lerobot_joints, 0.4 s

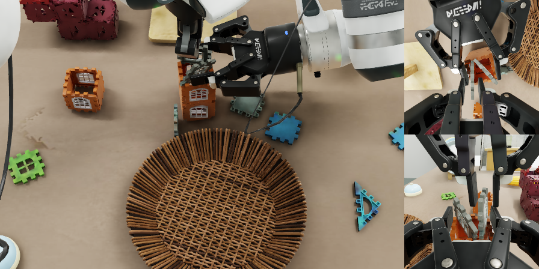R joints -1 32 20 -107 83 111 -136, 555 35 119, -13 98 -18, 99 13 0, 54. L joints -22 19 -15 -95 10 117 58, 570 39 149, 9 0 -100, -99 11 -9, 23. Camera -7 2 867, 50 2 -86, 4 -100 0
{"right_j1.pos": -1.5, "right_j2.pos": 31.9, "right_j3.pos": 19.5, "right_j4.pos": -106.7, "right_j5.pos": 82.8, "right_j6.pos": 110.9, "right_j7.pos": -136.0, "right_grip.pos": 61, "left_j1.pos": -22.1, "left_j2.pos": 19.2, "left_j3.pos": -14.9, "left_j4.pos": -95.4, "left_j5.pos": 9.9, "left_j6.pos": 117.2, "left_j7.pos": 58.0, "left_grip.pos": 27}

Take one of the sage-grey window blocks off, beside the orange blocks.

{"right_j1.pos": -1.5, "right_j2.pos": 31.9, "right_j3.pos": 19.5, "right_j4.pos": -106.7, "right_j5.pos": 82.8, "right_j6.pos": 110.9, "right_j7.pos": -136.0, "right_grip.pos": 62, "left_j1.pos": -22.1, "left_j2.pos": 18.7, "left_j3.pos": -14.9, "left_j4.pos": -95.9, "left_j5.pos": 9.9, "left_j6.pos": 117.2, "left_j7.pos": 58.0, "left_grip.pos": 28}
